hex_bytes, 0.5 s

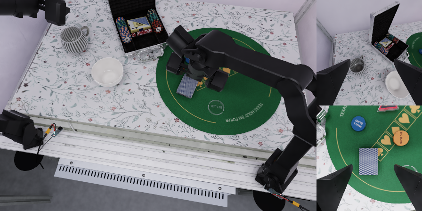R 120 598 375, 8 94 33, 91 7 -41, 82. L -310 419 509, 30 64 70, 92 0 -39, 86. Camera 694, -1 91 41, 100 1 0

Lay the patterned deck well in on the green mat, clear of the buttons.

7E68AF7048077FD7F50B5800800800800800800000
